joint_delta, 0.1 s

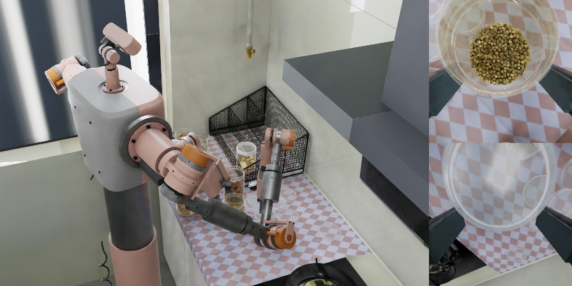R joints 140 -72 -120 -96 45 129 -92, 399 -272 161, 1 0 -100, 74 67 0, 76. L joints -105 -108 166 -91 0 85 -20, 345 -126 89, 25 -40 -88, -85 -53 -1, 78. Camera -549 -1267 1354, 49 67 -56, 81 -59 0

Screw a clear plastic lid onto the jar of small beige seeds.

R523454434522512474407494 L521521501470520481502500
